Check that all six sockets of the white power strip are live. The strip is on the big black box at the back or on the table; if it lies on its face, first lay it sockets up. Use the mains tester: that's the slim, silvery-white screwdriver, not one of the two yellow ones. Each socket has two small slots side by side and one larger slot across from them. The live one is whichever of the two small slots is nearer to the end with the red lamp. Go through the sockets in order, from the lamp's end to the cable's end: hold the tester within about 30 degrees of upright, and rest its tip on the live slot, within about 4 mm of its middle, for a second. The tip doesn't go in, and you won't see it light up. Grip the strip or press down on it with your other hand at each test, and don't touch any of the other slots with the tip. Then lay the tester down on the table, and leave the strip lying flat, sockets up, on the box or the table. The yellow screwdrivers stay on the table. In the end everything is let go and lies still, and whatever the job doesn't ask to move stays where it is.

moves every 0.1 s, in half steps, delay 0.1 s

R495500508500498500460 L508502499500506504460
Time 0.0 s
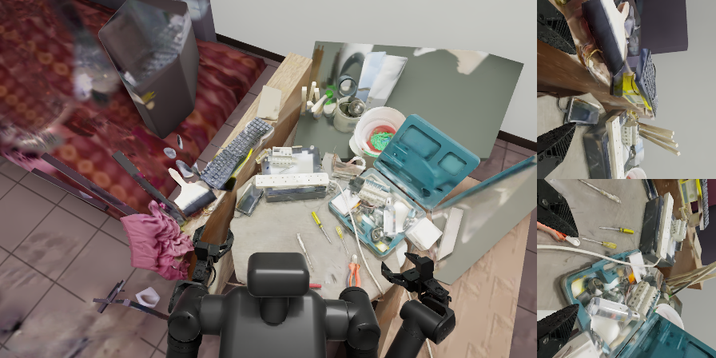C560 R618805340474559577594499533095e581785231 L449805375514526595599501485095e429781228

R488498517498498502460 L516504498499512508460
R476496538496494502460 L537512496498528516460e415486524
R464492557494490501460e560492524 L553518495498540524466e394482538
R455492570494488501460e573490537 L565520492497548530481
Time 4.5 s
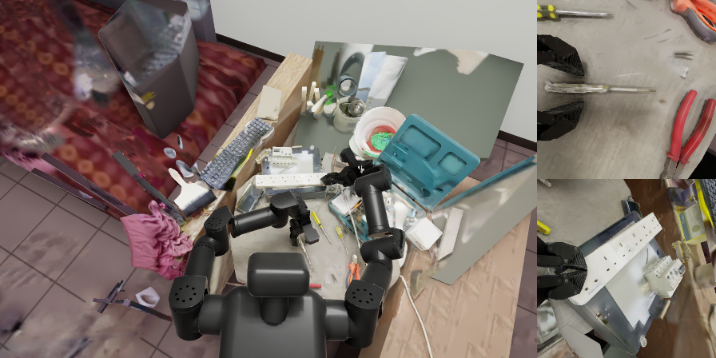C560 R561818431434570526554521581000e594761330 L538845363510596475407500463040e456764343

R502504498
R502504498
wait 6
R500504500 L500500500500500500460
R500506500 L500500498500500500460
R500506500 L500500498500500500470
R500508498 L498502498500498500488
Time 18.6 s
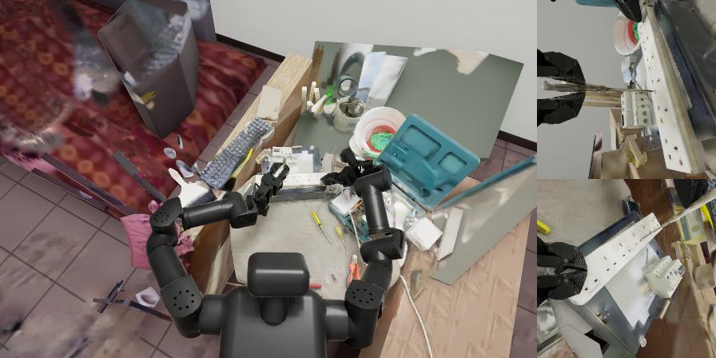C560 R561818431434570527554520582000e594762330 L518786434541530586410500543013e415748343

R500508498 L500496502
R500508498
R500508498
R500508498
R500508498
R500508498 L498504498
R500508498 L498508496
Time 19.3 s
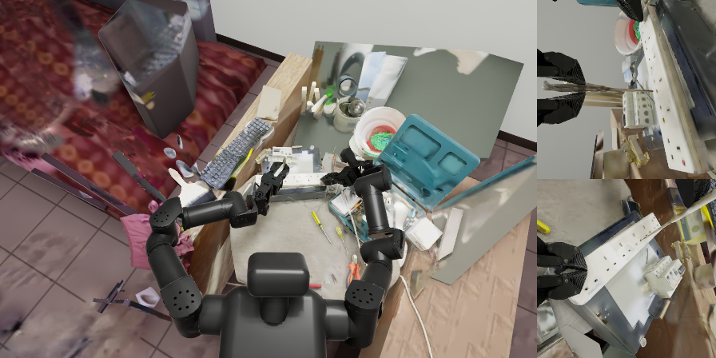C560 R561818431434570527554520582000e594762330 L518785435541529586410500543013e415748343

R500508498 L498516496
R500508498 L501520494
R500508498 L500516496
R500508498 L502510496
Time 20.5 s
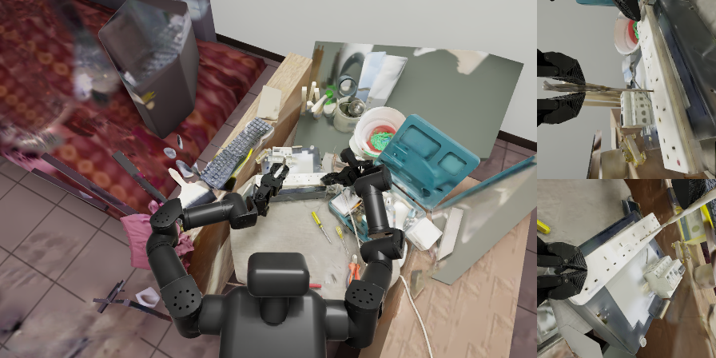C560 R561818431434570527554520582000e594762330 L518787434541529587410500543013e415749342

R500508498 L500504498
R500508498
R500508498
R500508498
R500508498
R500508498
R500508498
R500508498
R500508498
R500508498
R500508498
R500508498 L500488500
R500508498 L500474500
R500508498 L516468502
R500508498 L529462507
R500508498 L555466510
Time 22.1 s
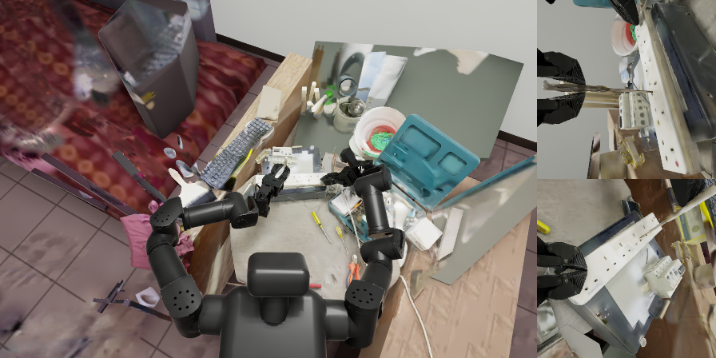C560 R561818431434570527554520582000e594762330 L521786433541532586410500543013e418748344

R500508498 L567478513
R500508498 L553490511
R500508498 L529498509
R500508498 L507494511
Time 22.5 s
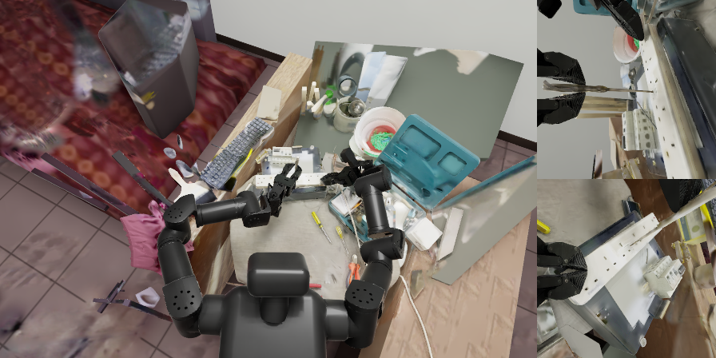C560 R561818431434570527554520582000e594762330 L531787433541531586410500543013e425749346

R500508498 L501488508
R500508498 L497484510
R500508498 L497484510
R500508498 L497486508
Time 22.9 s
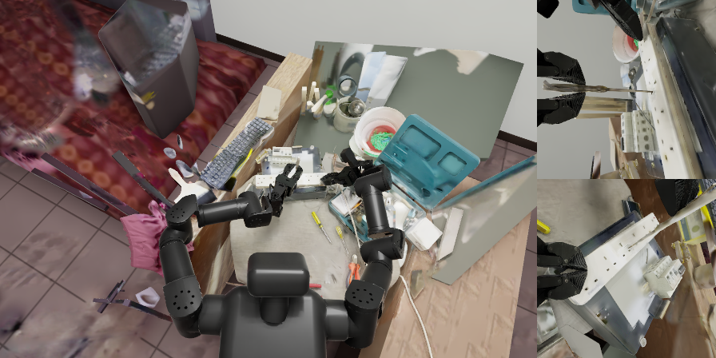C560 R561818431434570527554520582000e594762330 L532787434541531586410500543013e427750347

R500508498 L499488506
R500508498 L500492504
R500508498 L500494502
R500508498 L500496502
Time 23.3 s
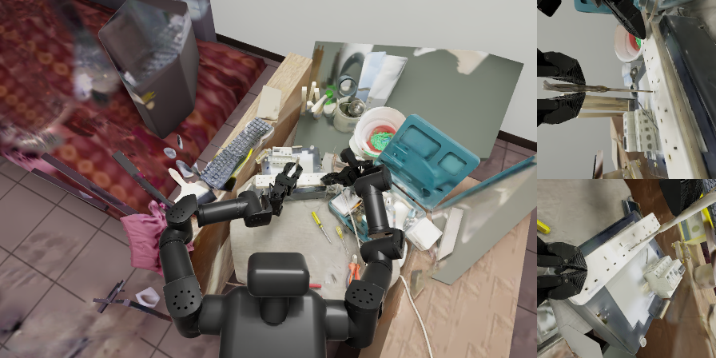C560 R561818431434570527554520582000e594762330 L532785434541530586410500543013e427749347

R500508498
R500508498
R500508498
R500508498
R500508498 L498504500
R500508498 L498510498
R500508498 L498516498
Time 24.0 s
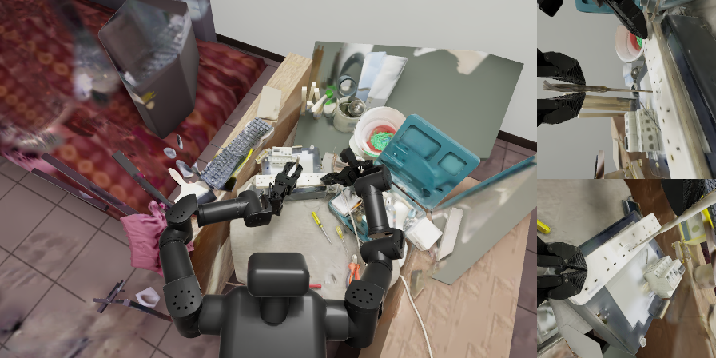C560 R561818431434570527554520582000e594762330 L532785434541529586410500543013e427750347

R500508498 L498522498
R500508498 L498516498
R500508498 L500510496
R500508498 L502506496
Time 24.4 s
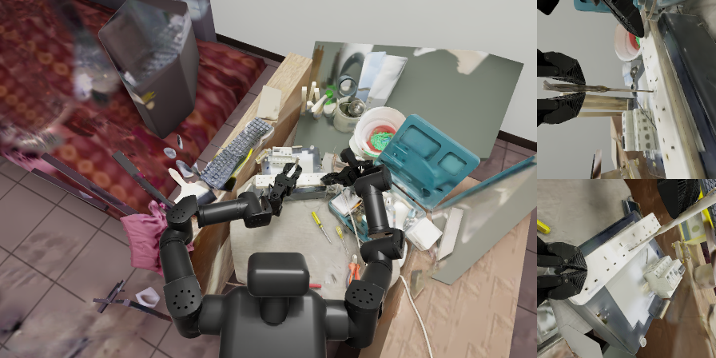C560 R561818431434570527554520582000e594762330 L531787435541529587410500543013e427750346

R500508498 L502506498
R500508498 L502506498
R500508498 L500504498
R500508498 L500504498
R500508498 L500504498
R500508498 L500504498
R500508498 L500504498
R500508498 L500504498
R500508498 L500504498
R500508498 L500504498
R500508498
R500508498
R500508498
R500508498
R500508498
R500508498
R500508498
R500508498
R500508498 L500488498
R500508498 L500472498
R500508498 L516466502
R500508498 L529462509
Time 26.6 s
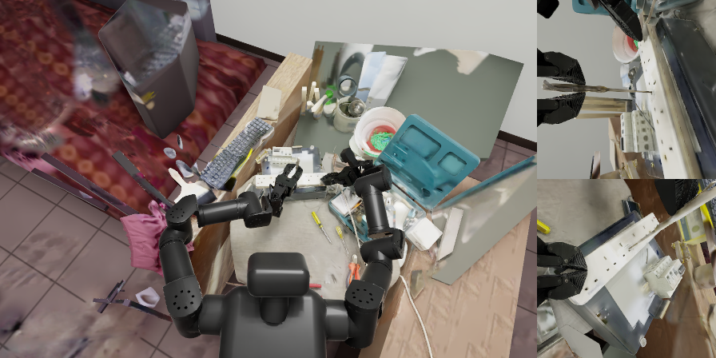C560 R561818431434570527554520582000e594762330 L532787433541532586410500543013e429750347

R500508498 L555468512
R500508498 L567480513
R500508498 L553490509
R500508498 L529498509
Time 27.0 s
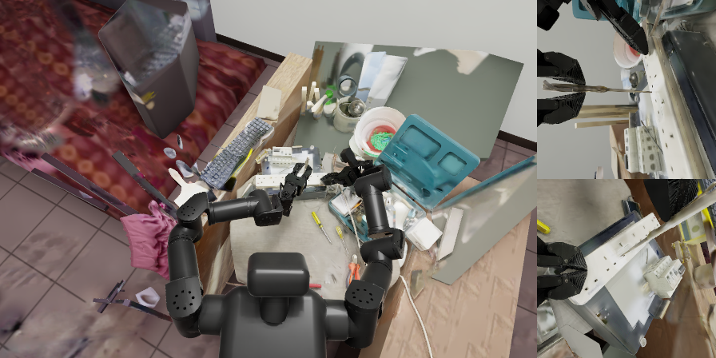C560 R561818431434570527554520582000e594762330 L545786433541531586410500544013e437750349

R500508498 L507494511
R500508498 L503488508
R500508498 L499484508
R500508498 L499484508
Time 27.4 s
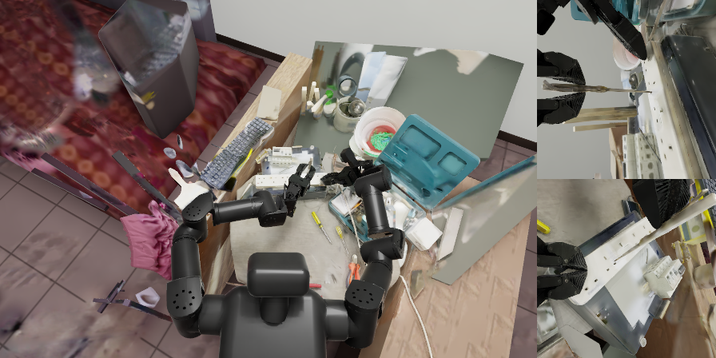C560 R561818431434570527554520582000e594762330 L545787434541531586410500543013e439751349

R500508498 L499484508
R500508498 L499484508
R500508498 L499486508
R500508498 L499488506
R500508498 L500492504
R500508498 L500494502
R500508498
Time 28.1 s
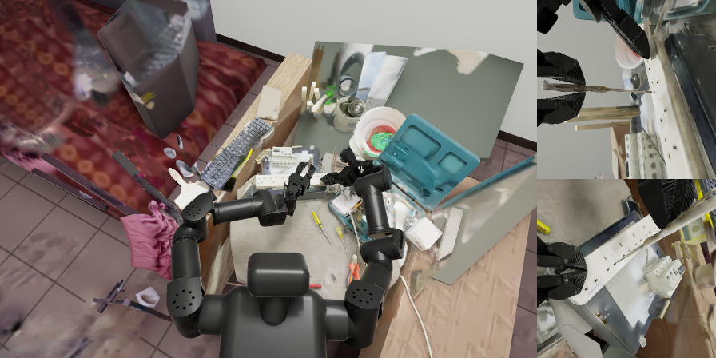C560 R561818431434570527554520582000e594762330 L545785434541530586410500543013e439750349

R500508498
R500508498
R500508498
R500508498 L500504496
R500508498 L499510494
R500508498 L499516494
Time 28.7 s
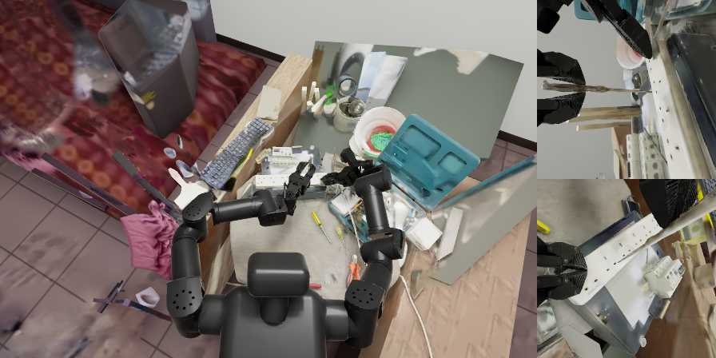C560 R561818431434570527554520582000e594762330 L545785434541529586410500543013e439751349

R500508498 L496522498
R500508498 L496516500
R500508498 L498510500
R500508498 L498506498
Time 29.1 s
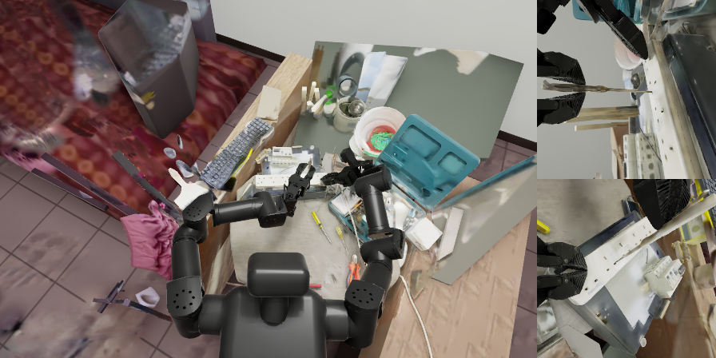C560 R561818431434570527554520582000e594762330 L545787434541529586410500543013e439751349

R500508498 L498506498
R500508498 L500506498
R500508498 L498506500
R500508498 L498504500
R500508498 L498504500
R500508498 L500504500
R500508498 L500504500
R500508498 L498504500
R500508498 L500504498
R500508498
R500508498
R500508498
R500508498
R500508498
R500508498
R500508498
R500508498
R500508498
R500508498 L500488500
R500508498 L500472500
R500508498 L516466502
R500508498 L534462505
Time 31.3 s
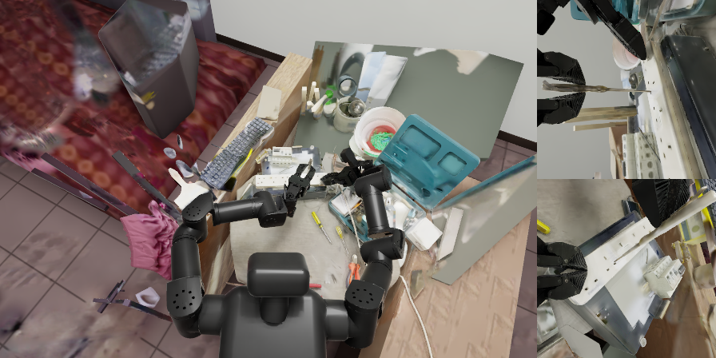C560 R561818431434570527554520582000e594762330 L545786433540531586410499543013e441750349

R500508498 L558470508
R500508498 L571480509
R500508498 L556492508
R500508498 L534498505
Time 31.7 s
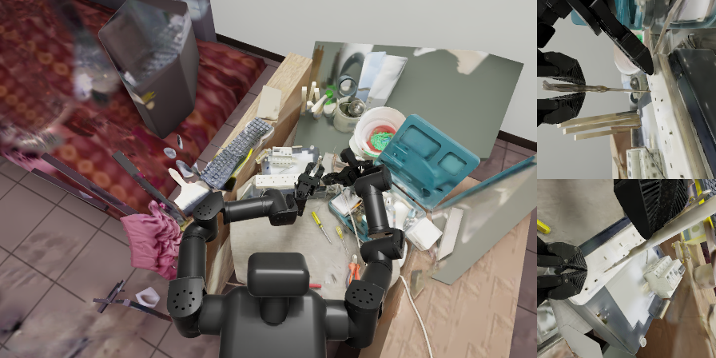C560 R561818431434570527554520582000e594762330 L557785433541531586410500543013e449750349

R500508498 L511496507
R500508498 L508488505
R500508498 L504484504
R500508498 L504484502
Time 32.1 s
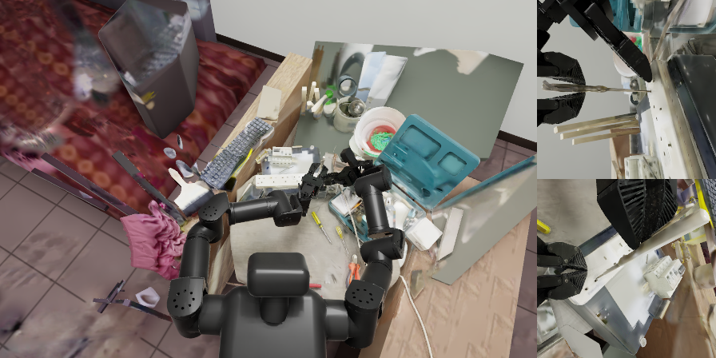C560 R561818431434570527554520582000e594762330 L558787434541531586410500543013e452751349

R500508498 L504484502
R500508498 L504484502
R500508498 L502486502
R500508498 L502488502
R500508498 L500492502
R500508498 L500496502
R500508498
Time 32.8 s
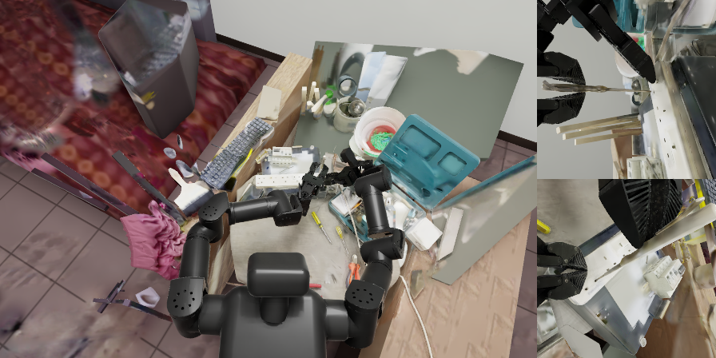C560 R561818431434570527554520582000e594762330 L559785434541530586410500543013e452751349

R500508498
R500508498
R500508498 L496504500
R500508498 L492510497
R500508498 L494516497
R500508498 L496522498
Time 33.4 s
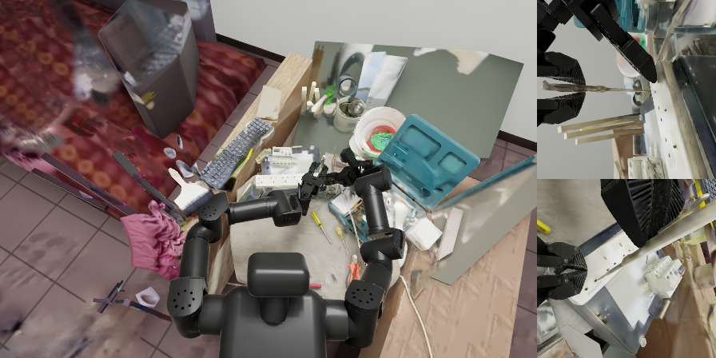C560 R561818431434570527554520582000e594762330 L558786434541529586410500543013e452751349

R500508498 L498516500
R500508498 L500510498
R500508498 L500506498
R500508498 L500506498
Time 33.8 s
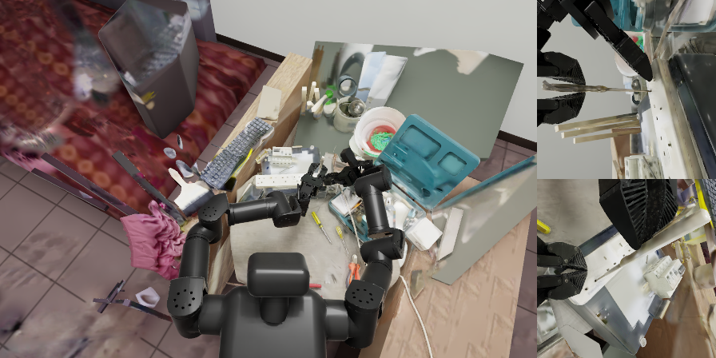C560 R561818431434570527554520582000e594762330 L558787434541529587410500543013e451751349

R500508498 L500506498
R500508498 L500506498
R500508498 L500506498
R500508498 L500506498
R500508498 L500504498
R500508498 L500504498
R500508498 L500504498
R500508498 L500504498
R500508498 L500504498
R500508498 L500504498
R500508498 L500504498
R500508498 L500504498
R500508498
R500508498
R500508498
R500508498
R500508498
R500508498 L500496498
R500508498 L500490498
R500508498 L498472498496500500490
R500508498 L494456497
R500508498 L477456488486492499490
R500506498 L460466478472488499490
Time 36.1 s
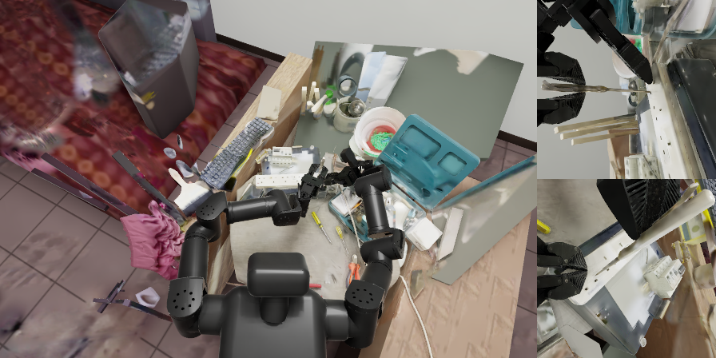C560 R561818431434570527554520582000e594762330 L556786431539537584409502541013e449749350

R500490498 L447482465460486500490
R500474498 L432498457453482503490
R504442498 L428512453449480503490
R504414502 L430518455450480501490
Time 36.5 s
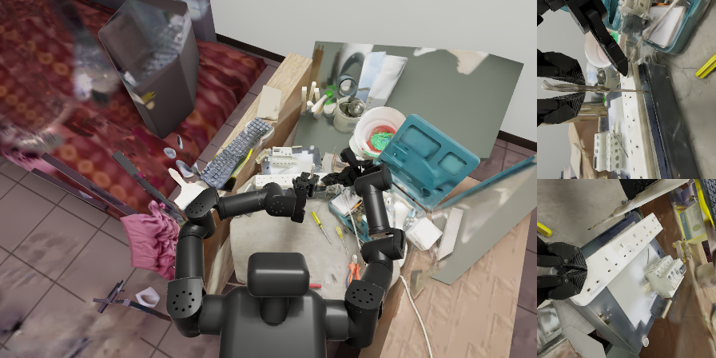C560 R561815429434571525555522580000e595760330 L543790419528567568405512528013e444746351

R512400505 L428530455449480503490
R516400504 L426542454447480503490
R516416504 L426552456447478503490
R512432503 L424560456447478505490
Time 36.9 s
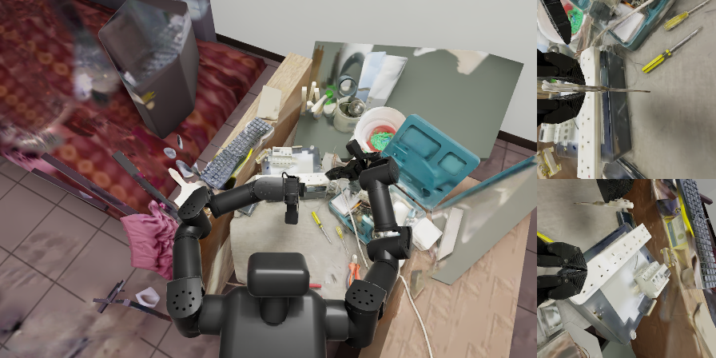C560 R564799428434571526555522581000e598757330 L529801406518591538402516509013e440747350

R504456502 L426570452445478505490
R502472504 L424576454445478505490
R498482504 L422586452445478507490
R498486504 L422592452445478507490
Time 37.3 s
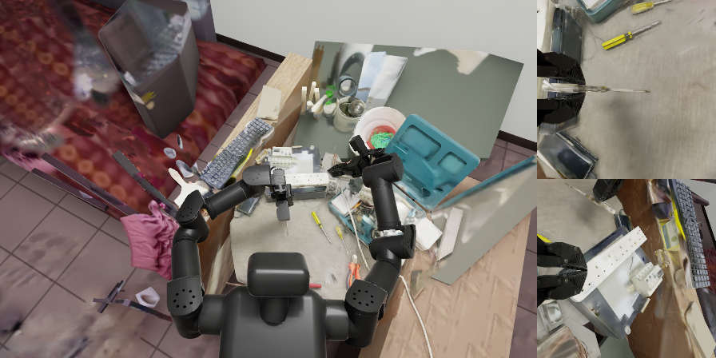C560 R565795428435571526555521581000e600755330 L515817393512599499401512490013e439752348

R496486504 L428598453447480507490
R496486502 L432600453451480507490
R498490502 L451584467463486506490e543516496
R500494502 L466568480476490504490e554508499
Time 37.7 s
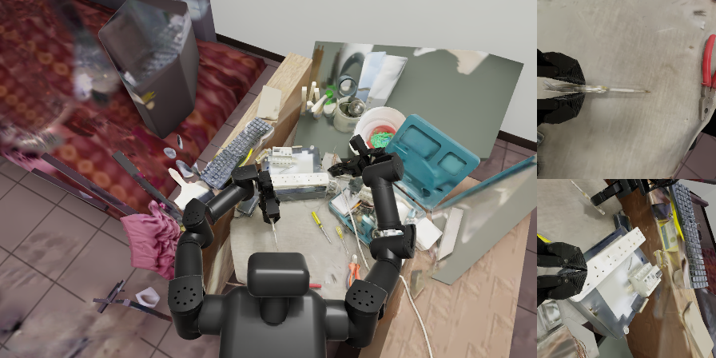C560 R565794429434571526555521581000e600755330 L503838382511593465403503476013e444758346

L480542500491494505490
L491528507
L499516508
L499508508
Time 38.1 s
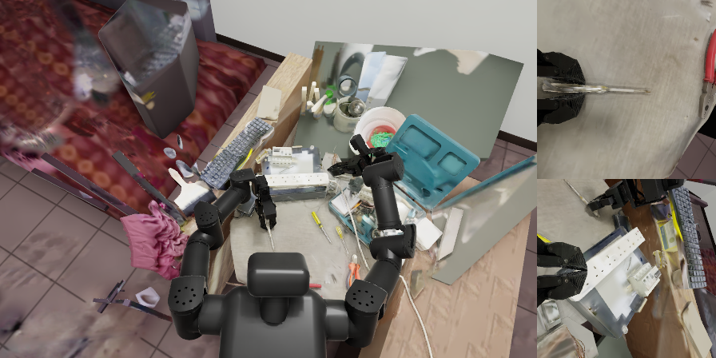C560 R565793429434571526555521581000e600754331 L501845381510592462403500474013e451759346

L497502508
L495500508
L495500508
L495500506
